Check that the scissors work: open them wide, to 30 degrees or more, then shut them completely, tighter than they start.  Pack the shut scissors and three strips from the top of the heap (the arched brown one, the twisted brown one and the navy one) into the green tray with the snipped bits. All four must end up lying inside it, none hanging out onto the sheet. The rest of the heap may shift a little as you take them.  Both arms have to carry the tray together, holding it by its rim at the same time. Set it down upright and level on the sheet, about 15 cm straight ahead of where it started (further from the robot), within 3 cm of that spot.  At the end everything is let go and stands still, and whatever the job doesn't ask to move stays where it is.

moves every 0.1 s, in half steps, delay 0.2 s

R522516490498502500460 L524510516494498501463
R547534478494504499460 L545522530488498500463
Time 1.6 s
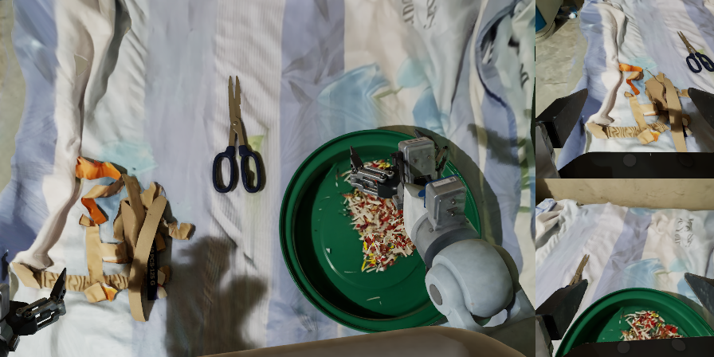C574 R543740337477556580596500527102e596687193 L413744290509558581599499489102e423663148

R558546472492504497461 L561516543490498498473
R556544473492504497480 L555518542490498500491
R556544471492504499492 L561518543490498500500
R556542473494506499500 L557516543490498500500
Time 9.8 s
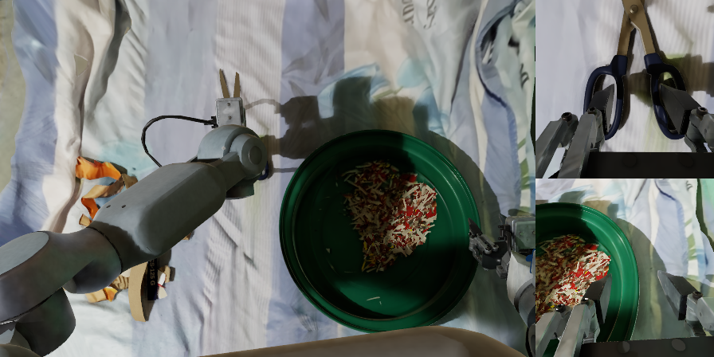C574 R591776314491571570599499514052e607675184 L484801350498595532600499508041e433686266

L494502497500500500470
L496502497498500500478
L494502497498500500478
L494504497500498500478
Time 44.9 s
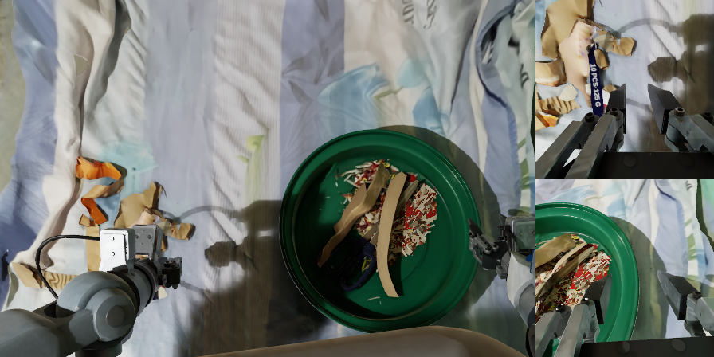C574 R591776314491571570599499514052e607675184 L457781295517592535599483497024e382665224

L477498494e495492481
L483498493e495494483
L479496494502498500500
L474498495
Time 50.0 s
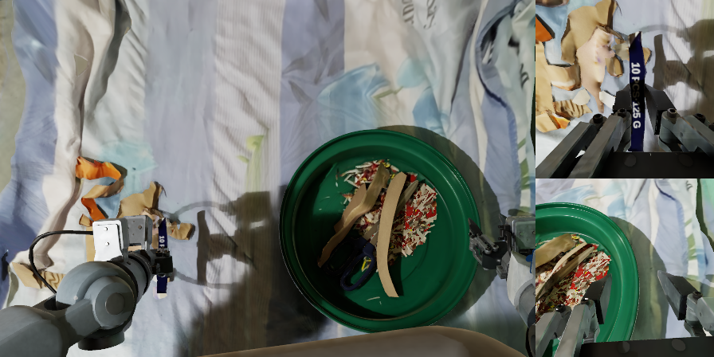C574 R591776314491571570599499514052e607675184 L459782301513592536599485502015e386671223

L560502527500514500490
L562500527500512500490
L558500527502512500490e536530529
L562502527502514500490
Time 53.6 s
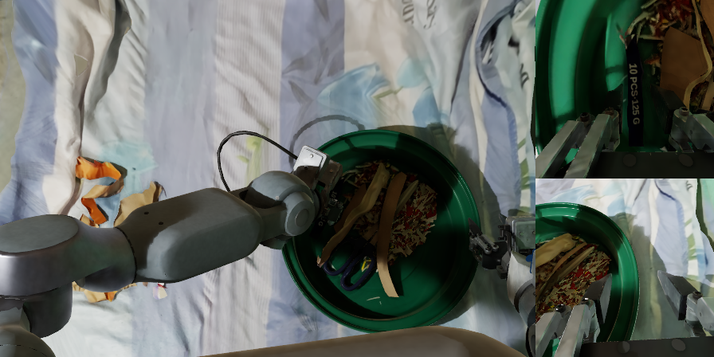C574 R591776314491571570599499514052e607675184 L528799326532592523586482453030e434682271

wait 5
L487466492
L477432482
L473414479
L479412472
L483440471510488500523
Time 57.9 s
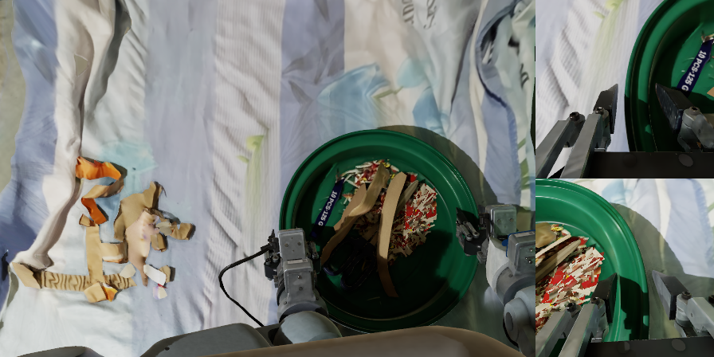C574 R589792322491571570599499514034e602685196 L507793312491572569599499513035e436700238

R506500501500502498473 L500500500500500500472
R506500501500502498473 L500500500500500500472
R505488505 L500486502
R505474507 L499472506
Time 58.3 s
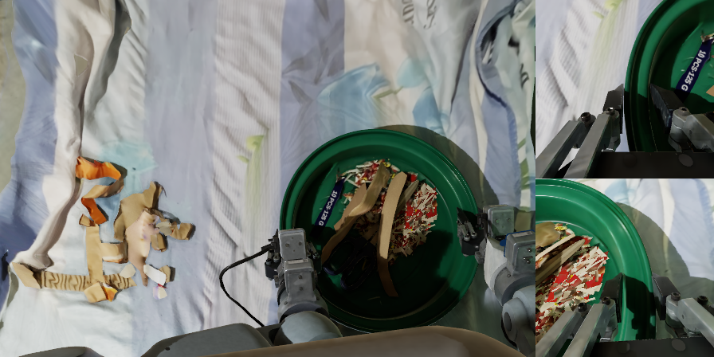C574 R588792322490571570599499514028e602685196 L507793312491572569599499513029e435700238

R504456513 L500456510
R505444519 L501446516
R503462515 L500464512
R505482509 L501484508e498502489
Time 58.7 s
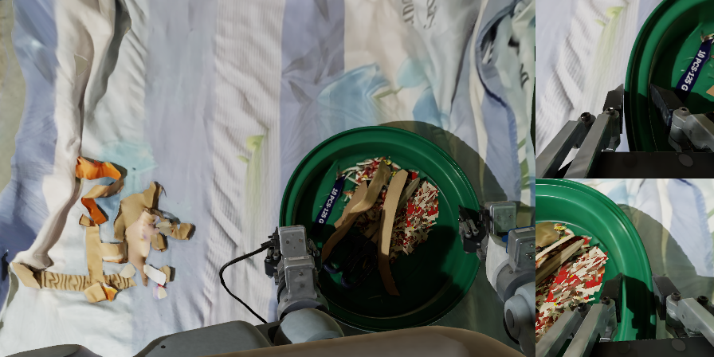C574 R588786323491572569599499514028e603684195 L506786313491572569599500513029e434699238

R504496503 Le500504488
R504496503
R504496503
R504496503
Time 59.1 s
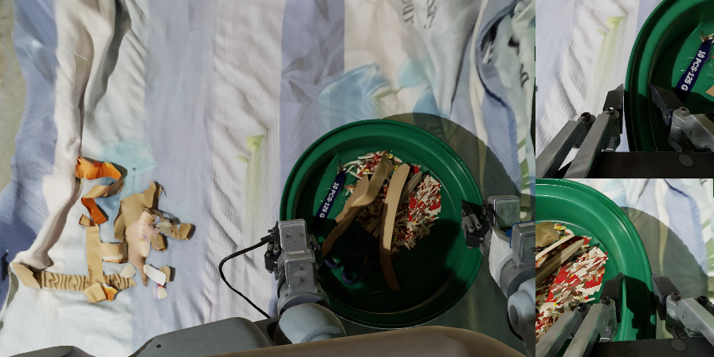C574 R588785324491571570599499514028e604684195 L507785314491572569599500513029e433699238

R504496503
R504498503
R504498503
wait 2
R499490530 L495490528
R494480558 L492482555
R493470574 L489474571
R491480572 L490484569
R491490574 L487492571e509496518
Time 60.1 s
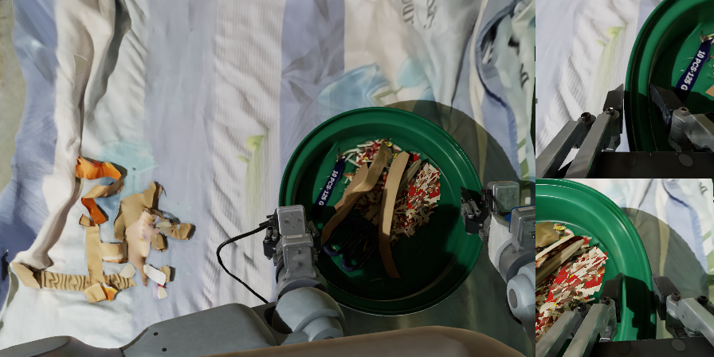C574 R588781333491571570599499514029e604686200 L506781322492572569599499513028e433698241

R491494572 L487496571e511496516
R492502570 L486504569
R489510571 L486512569
R490514569 L484514566
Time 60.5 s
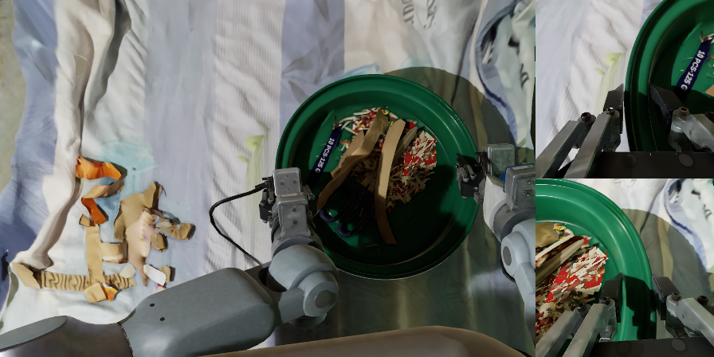C574 R586780347491571570599499513029e602690211 L504780336492572569599498513028e434697246

R493526552 L487528551
R494534532 L490538531
R495538517 L491540517
R496526513 L490528512
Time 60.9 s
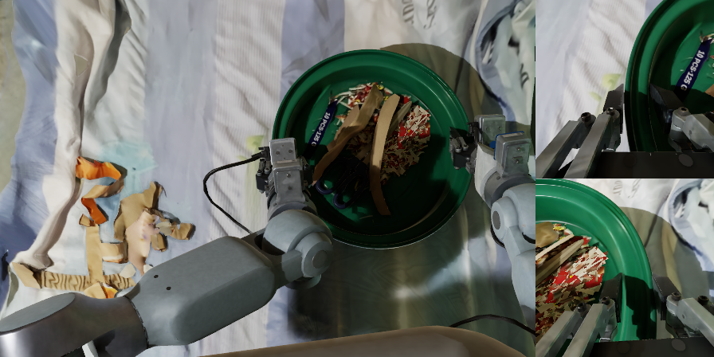C574 R585784358492571570599499513029e600694221 L503784347492571570599498513028e438696251

R497520508 L493522507
R497520504 L493524503
R498520502 L494524501
R496518499 L492522499
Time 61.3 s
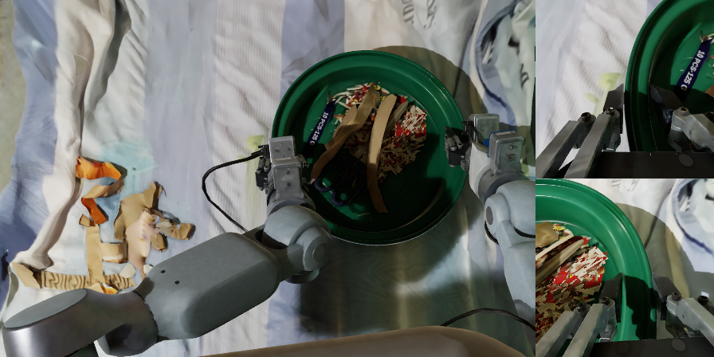C574 R585788359492571570599499513029e598695225 L503788349492572569599498513028e441696252

R496518499 L492520499
R496518499 L492520499
R496518499 L492520499
R496514497498498500522 L492516497497500504523
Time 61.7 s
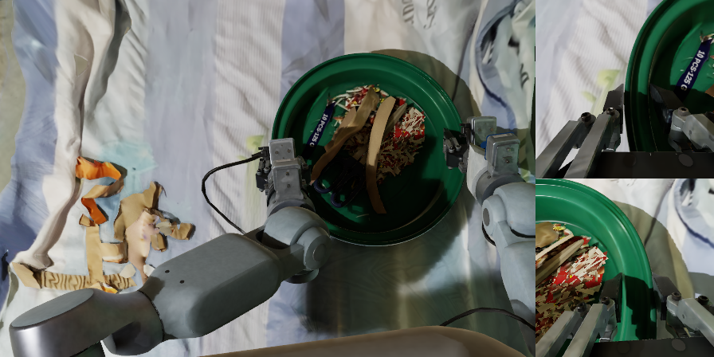C574 R585791360492571570599499513029e597696226 L503791349492572569599498513028e442696252

R497514493498498502522 L493514493497500504523
R497512491498498502519 L495510495498500502520
R489506494498498502505 L501506496498502500506
R485504495 L501506496
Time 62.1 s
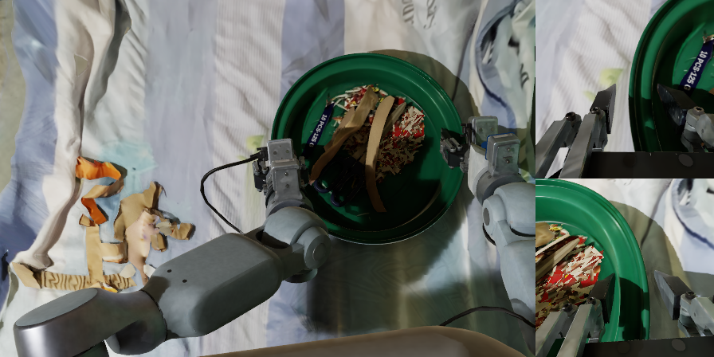C574 R586792360493570571599498512049e597696227 L502792350491572569599500514050e443696252

R485504495 L500504498
R485504495 L500504498
R488504498
R494502499
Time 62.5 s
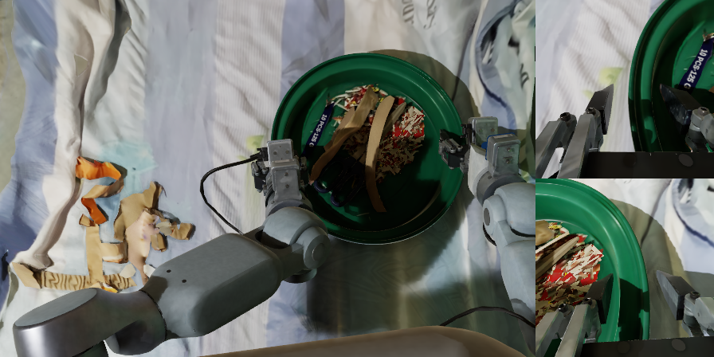C574 R585792360492571570599499513050e597696227 L502793349491572569599500513050e443696252

hold
hold
hold
R500470486 L500470486
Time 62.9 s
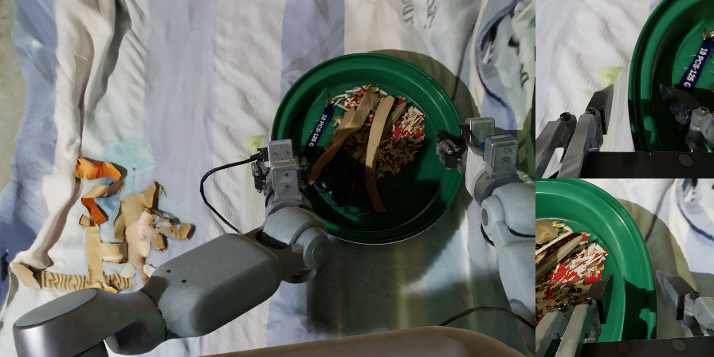C574 R585793360491571570599499513050e597696226 L502793349492572569599500513050e442696252

R503440472 L503440472
R508422467 L516422466
R506420468 L522420465
R504436476 L517436473
R503452482 L514450480
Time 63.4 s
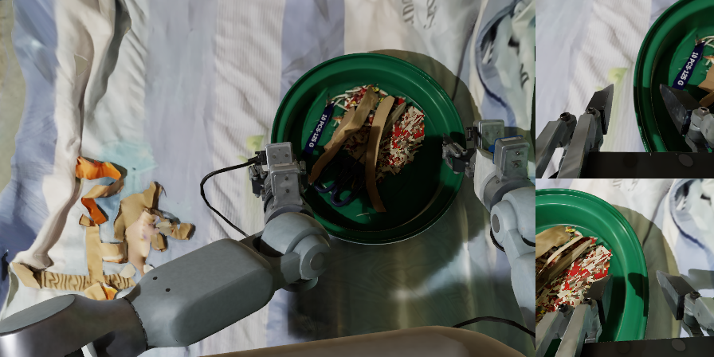C574 R585780353491572569599499513050e601693218 L502780343490572568599501513050e436696250

R504474489 L508474489
R503490496e513492496 L505490497
R504498499e510494502
hold
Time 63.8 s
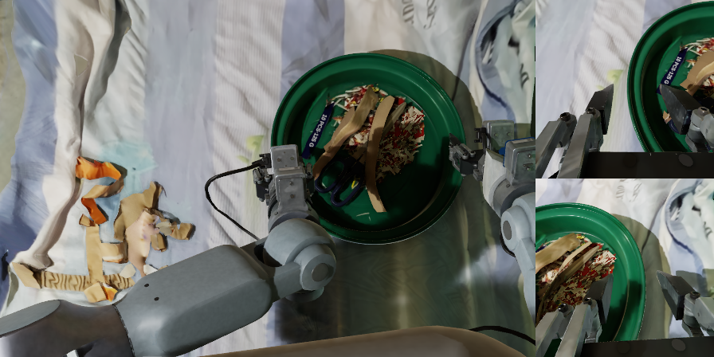C574 R585774351491571570599499513050e603691213 L503774340492572569599500512050e433695249

hold
hold
hold
hold
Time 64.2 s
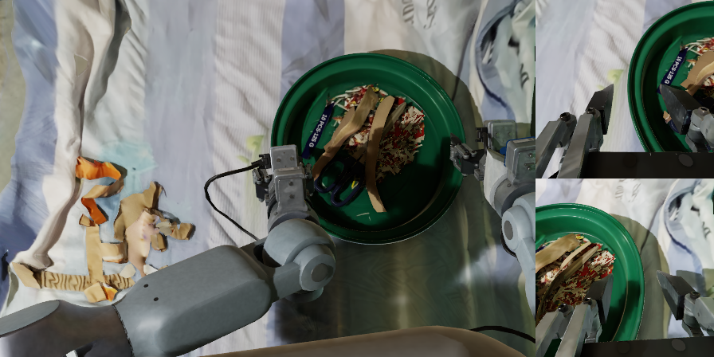C574 R585774351491571570599499513050e604690213 L503774340492572569599500512050e433695249

hold
hold
hold
hold
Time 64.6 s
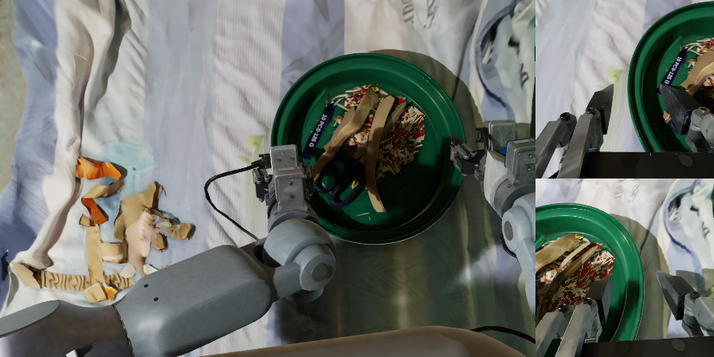C574 R586774351491571570599499513050e604690213 L503774340492572569599500512050e433695249

hold
hold
hold
hold
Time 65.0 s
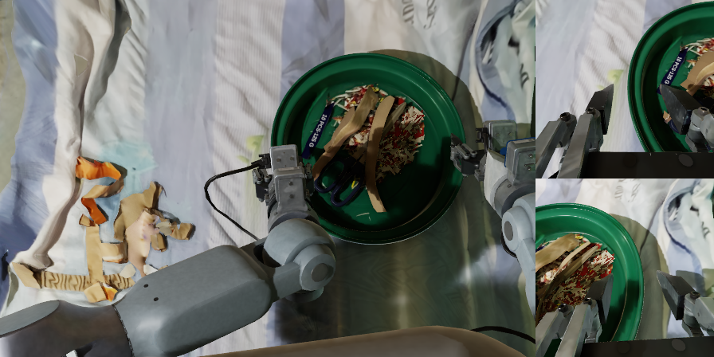C574 R586774351491571570599499513050e604690213 L503774340492572569599500513050e433695249

hold
hold
hold
hold
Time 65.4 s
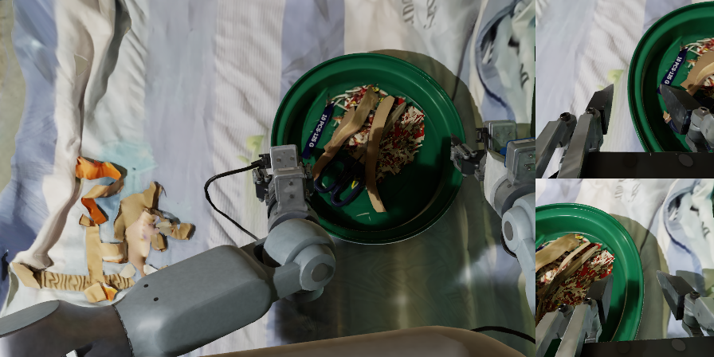C574 R586774351491571570599499513050e604690213 L503774340492572569599500513050e433695249

done
